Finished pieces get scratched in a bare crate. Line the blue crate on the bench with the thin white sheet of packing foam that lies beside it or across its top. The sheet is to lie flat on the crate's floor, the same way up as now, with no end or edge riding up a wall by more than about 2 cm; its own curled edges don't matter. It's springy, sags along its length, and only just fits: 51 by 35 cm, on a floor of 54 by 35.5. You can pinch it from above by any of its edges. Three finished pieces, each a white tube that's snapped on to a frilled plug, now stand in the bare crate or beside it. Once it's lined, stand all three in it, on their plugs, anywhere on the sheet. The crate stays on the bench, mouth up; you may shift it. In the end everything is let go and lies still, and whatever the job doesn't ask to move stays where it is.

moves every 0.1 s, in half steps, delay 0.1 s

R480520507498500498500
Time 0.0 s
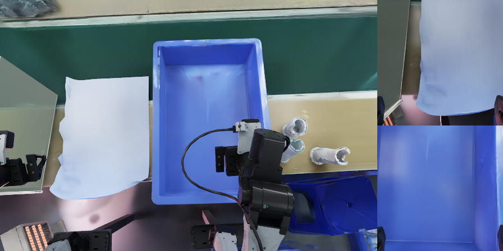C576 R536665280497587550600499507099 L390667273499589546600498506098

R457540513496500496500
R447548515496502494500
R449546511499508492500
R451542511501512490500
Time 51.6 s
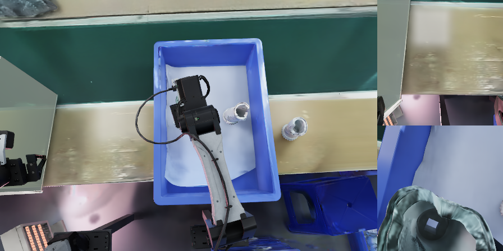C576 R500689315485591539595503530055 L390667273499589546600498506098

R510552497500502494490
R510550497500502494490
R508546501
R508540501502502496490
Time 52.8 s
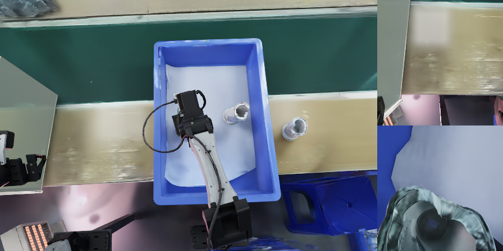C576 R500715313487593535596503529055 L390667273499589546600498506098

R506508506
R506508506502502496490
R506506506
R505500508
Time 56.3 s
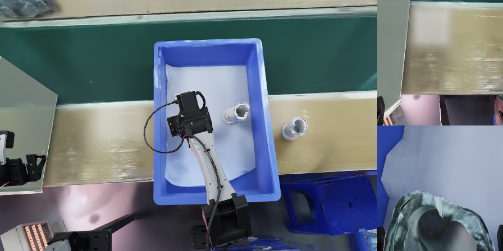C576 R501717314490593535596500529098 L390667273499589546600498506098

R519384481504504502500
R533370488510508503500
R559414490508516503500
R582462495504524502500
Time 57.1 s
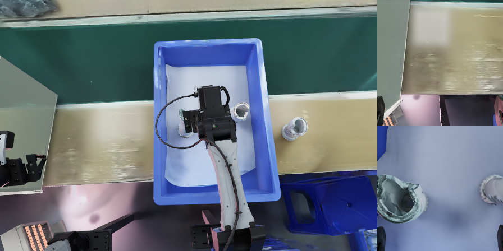C576 R519696312495591541599500513098 L390667273499589546600498506098

R594520478492524501500
R594518476492524501500
R590518476492524501500
R588518476492522499500
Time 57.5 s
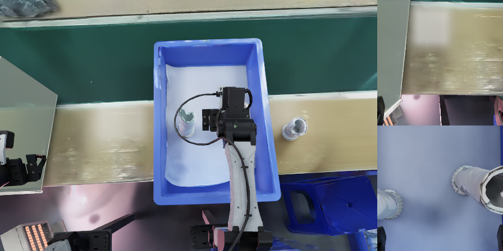C576 R534696311501591541600500498098 L390667273499589546600498506098

R588520476492522501500
R588520476492522501500
R588520476492522501500
R588520478492522501500
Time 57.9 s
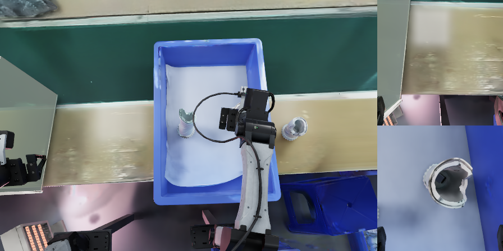C576 R548696309506591540599500485098 L390667273499589546600498506098

R585522482492522501500
R587522486492522501500
R591522490492524503500
R591522492494524504500
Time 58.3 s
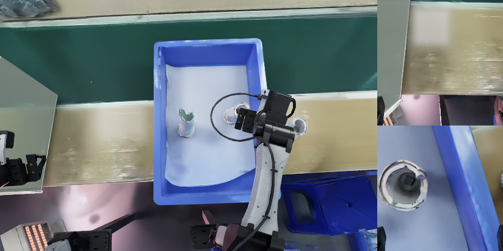C576 R560697307511591539596500473098 L390667273499589546600498506098

R591522490494524504500
R589522490494524504500
R589522492494522504500
R589524490494524504500
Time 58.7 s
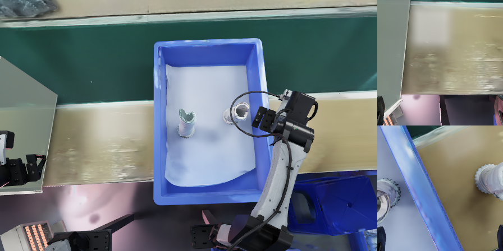C576 R575697307516591537592500461098 L390667273499589546600498506098

R589526488494524504500
R585526486494524504500
R563524488494518504500
R553524487494518506500
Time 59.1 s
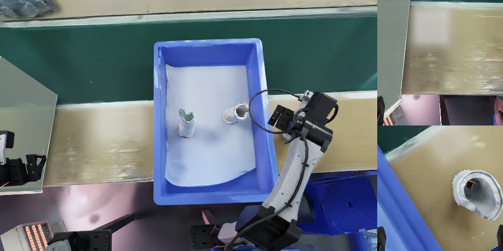C576 R588698306520591536587500451098 L390667273499589546600498506098

R547524489494516506500
R549524489494516504500
R545524487492514503500
R537524486492514505500
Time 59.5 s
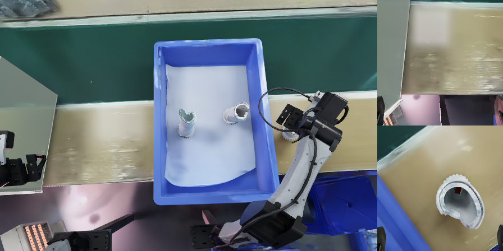C576 R595699306522591535584501446098 L390667273499589546600498506098

R533522488494512506500
R531524488494512504500
R531524488494512504500
R531524488492512503500
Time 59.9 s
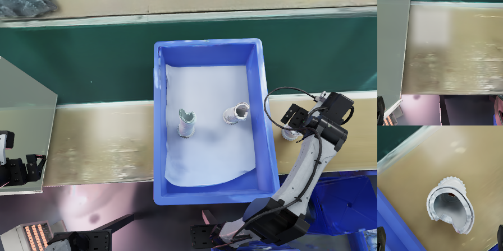C576 R598699306522591534582501443098 L390667273499589546600498506098

R531524488492510503500
R525526486492510503500
R519526485492508503500
R517524485492508503500
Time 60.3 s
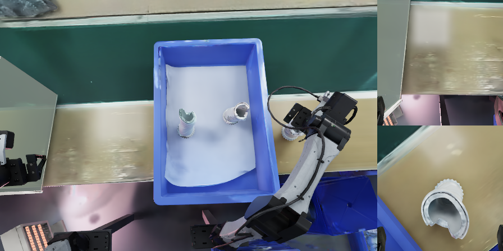C576 R600699306523591534581501441098 L390667273499589546600498506098

R515524487492506503500
R515524487492506503500
R515524487492506503500
R513520489494506502500
R509512493
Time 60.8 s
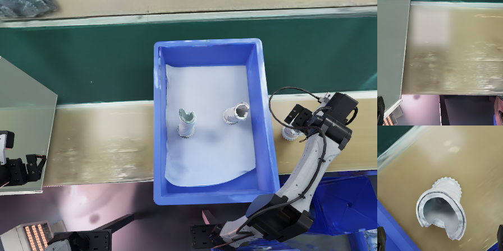C576 R601701305522593531580501440098 L390667273499589546600498506098

R504502496
hold
hold
hold
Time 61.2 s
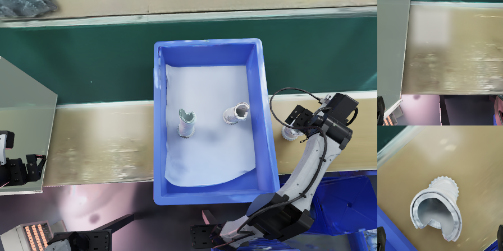C576 R602702305523593530579500439098 L390667273499589546600498506098

hold
R502530504
R505558510
R503586510
R500602506494500506500
R496592504494500506500
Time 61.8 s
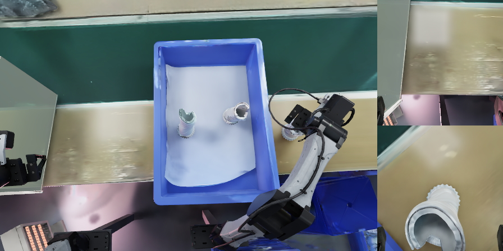C576 R604710308525591532579500439098 L390667273499589546600498506098

R494578504494500506500
R494562502496498504500
R494558504
R490546499496498504500
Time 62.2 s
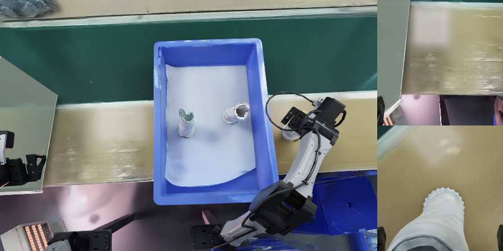C576 R605718309524592532579501438098 L390667273499589546600498506098

R488534495496498504500
R488522495
R490518497
R490516497498498502460
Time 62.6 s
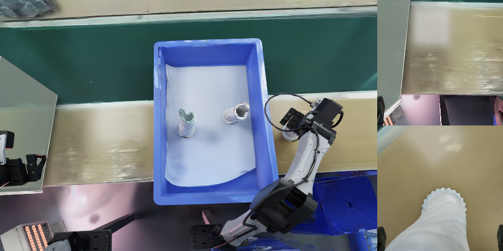C576 R605721309524592531579501438098 L390667273499589546600498506098

R490516497498498502460
R490514497498498502460
R494508500498498502460
R494506498498498502460
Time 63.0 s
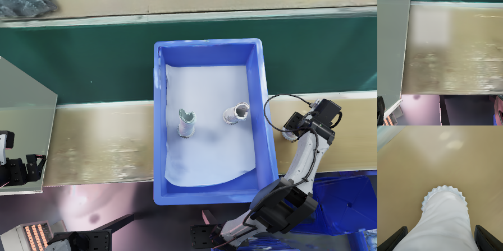C576 R605722309523592531579501438058 L390667273499589546600498506098

R494506498498500502460
R496506498498500502460
R492464495498498502490
R486424495
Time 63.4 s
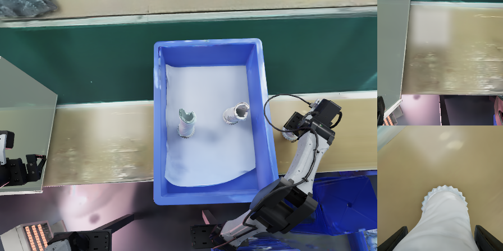C576 R605722308523593530579501438058 L390667273499589546600498506098

R474386500504494496490
R469352518517488489490
R478362527523490485490
R474342526527488482490
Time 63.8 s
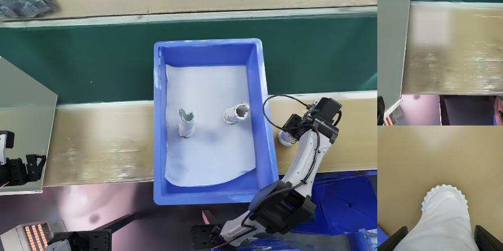C576 R599715305518595524580500440058 L390667273499589546600498506098

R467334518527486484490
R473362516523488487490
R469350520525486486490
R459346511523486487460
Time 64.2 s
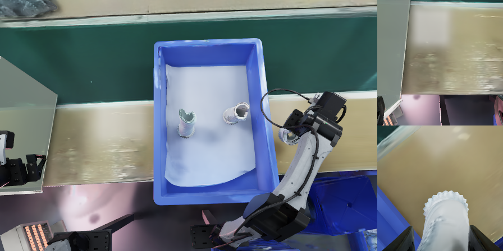C576 R595702305520594529582500443033 L390667273499589546600498506098

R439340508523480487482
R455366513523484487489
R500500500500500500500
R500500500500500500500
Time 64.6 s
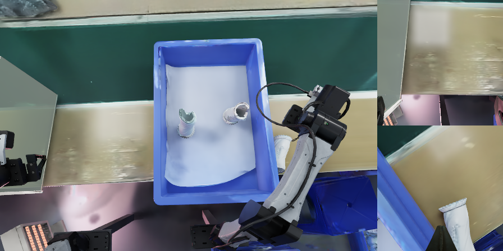C576 R588687306521592534586499448000 L390667273499589546600498506098

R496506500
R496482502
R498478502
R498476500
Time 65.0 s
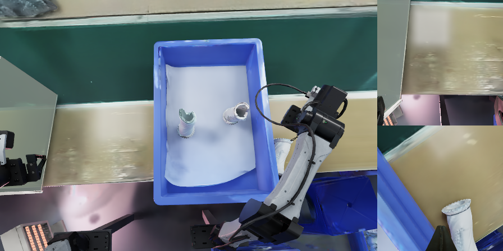C576 R588691305519593531586499448000 L390667273499589546600498506098

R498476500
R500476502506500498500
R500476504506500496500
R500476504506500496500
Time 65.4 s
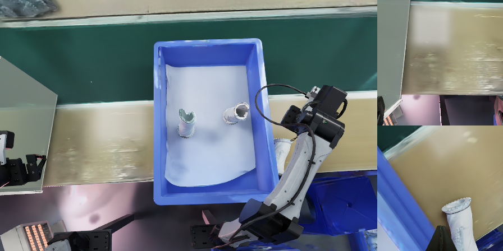C576 R588691305519593530586499448000 L390667273499589546600498506098

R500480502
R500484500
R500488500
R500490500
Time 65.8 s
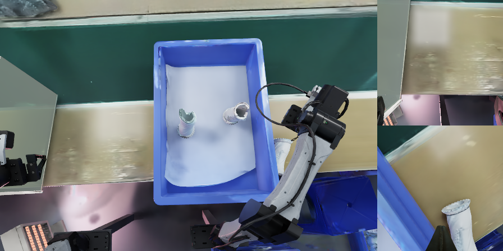C576 R588689305520593532586499448000 L390667273499589546600498506098

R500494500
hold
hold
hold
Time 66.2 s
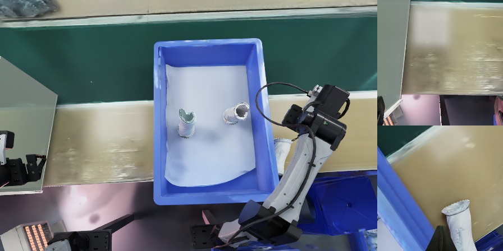C576 R588688305520592533586499448000 L390667273499589546600498506098

hold
R495524512501486508500
R493548522501472514500
R488570531503460520500
R486596531498456526500
R482620531494452530500
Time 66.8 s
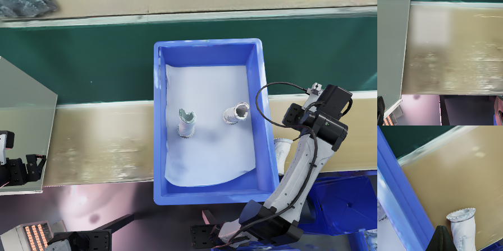C576 R587690309512591540592505461000 L390667273499589546600498506098

R478628533492450532500
R472622530494458528500
R466612528497466522500
R457594519497478516500
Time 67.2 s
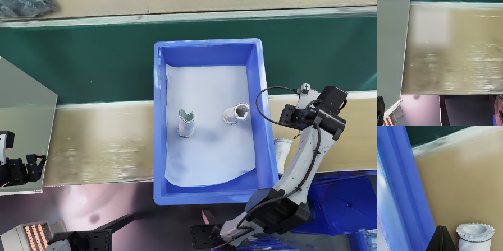C576 R585703314495592540597515479000 L390667273499589546600498506098

R449584511493486514500
R442570502491490511500
R440550500493494510500
R442534494495498510500
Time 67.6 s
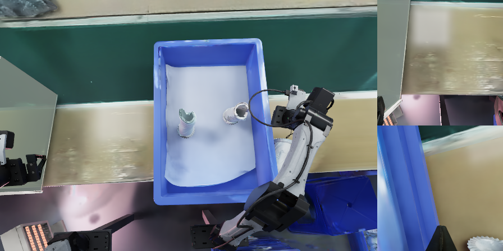C576 R579712316490592538597517484000 L390667273499589546600498506098

R446516492498500506500
R442512492497498508500
R434518494495496510500
R430526495493494514500
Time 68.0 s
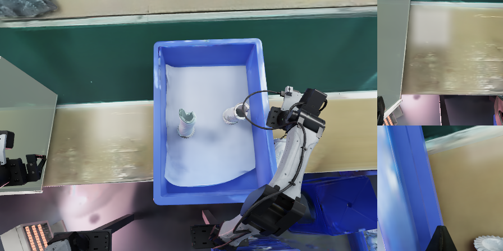C576 R578710315495592540597513482000 L390667273499589546600498506098

R432528497493494516500
R430530497495492518500
R428532497495492520500
R424532497495492520500
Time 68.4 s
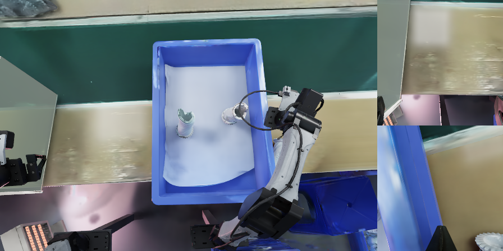C576 R576710315497592540597511481000 L390667273499589546600498506098

R420534499495490520500
R422536499493490522500
R426536499493490522500
R432538497493490522500
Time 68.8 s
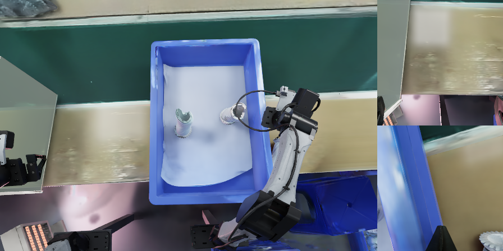C576 R574709315499592540597510480000 L390667273499589546600498506098

R434538498493488522500
R434538498493488522500
R434538498493488522500
R434538498493488522500
R434538498493488522500
R434538500495488522500
R424540499495488522500
R412544496493488522500
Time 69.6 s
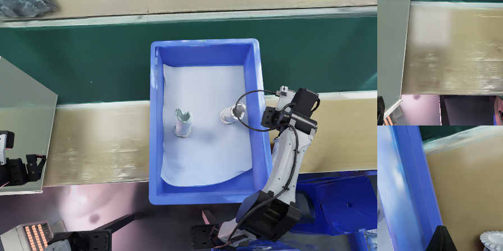C576 R574709315499591541597510480000 L390667273499589546600498506098

R404546496492488524500
R402550496490488523500
R406554496490488525500
R416556494488488525500
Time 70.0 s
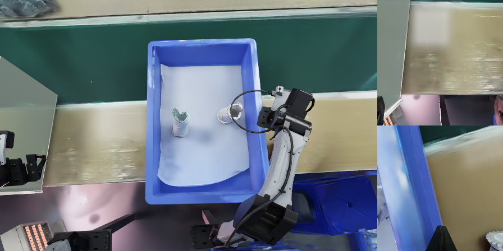C576 R571708315500591542598509480000 L390667273499589546600498506098

R416558492488488525500
R414560492488488525500
R410560492488488525500
R406562490486486527500
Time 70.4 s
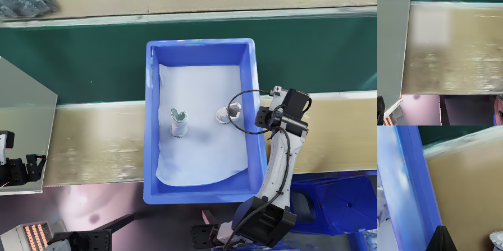C576 R569708316501590543597509479000 L390667273499589546600498506098

R412564490486486527500
R418564491486486527500
R423564489486486527500
R423564489484486527500
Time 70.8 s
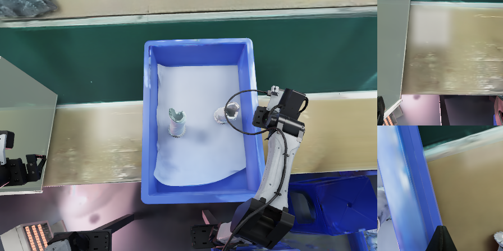C576 R568708316502590543597509479000 L390667273499589546600498506098

R423564489484486527500
R422564491486486527500
R424562491486486527500
R422564491486484527500
R451552489486484527500
R479542489486484527500
R493534491486484527500
R520526497491488521500
R544512501495490516500
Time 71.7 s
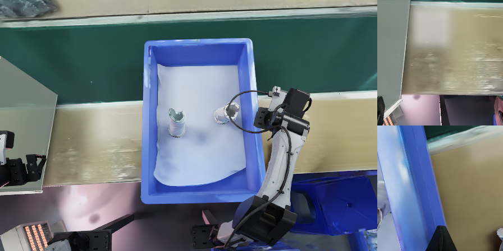C576 R567708314492592538597516482000 L390667273499589546600498506098

R556506502497492510500
R565506488502496506514
R562512474502498506513
R548520473499498508509
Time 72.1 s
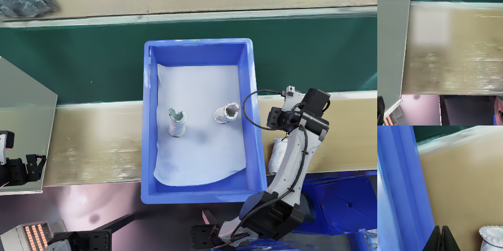C576 R578705312491591540597518481013 L390667273499589546600498506098

R541522461502500506522
R536524448506502506522
R526528448506502506511
R522524435508506507522
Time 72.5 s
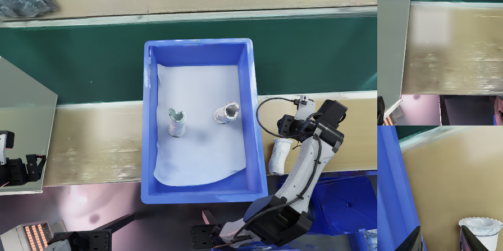C576 R586706304492590542595519477034 L390667273499589546600498506098

R515522431512508507522
R508522440509506509510
R502526436511508509516
R494532435513510509516
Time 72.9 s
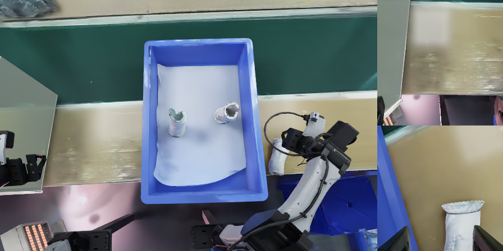C576 R591707295495587549594521472064 L390667273499589546600498506098

R489536425513512511507
R489528447509508509500
R485528459509506509515
R484530465509506509515
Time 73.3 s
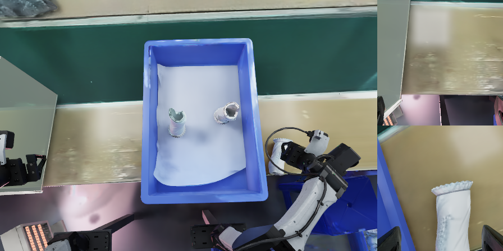C576 R591708285499584555591523466078 L390667273499589546600498506098

R483534459507506511508
R484530465507506511500
R486528471507504509500
R485526477505504508500
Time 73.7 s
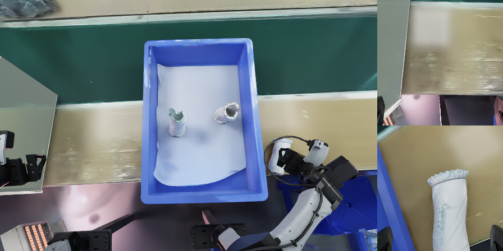C576 R591710279501581558589525463086 L390667273499589546600498506098

R485526479505504508500
R485526479505504510500
R485526477503504510500
R487526481503504510500
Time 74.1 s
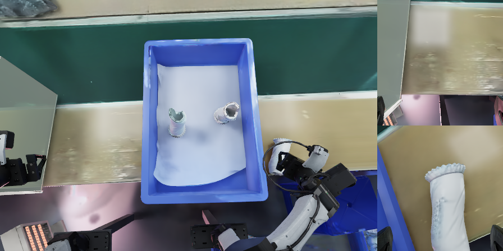C576 R590711276502580560588527461086 L390667273499589546600498506098

R487524487503502508500
R487524491501500508500
R486522493501500508500
R488522495501500508500
